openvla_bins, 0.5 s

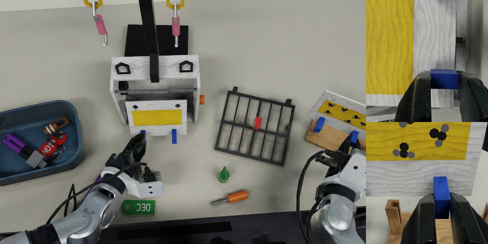R 325 39 633, 44 -75 50, 90 40 -20, 10. L -86 38 691, 39 -68 62, 0 68 74, 18. Camera 709, 0 -41 -91

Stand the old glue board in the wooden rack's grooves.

135 129 128 130 129 130 0 128 128 128 128 128 128 0
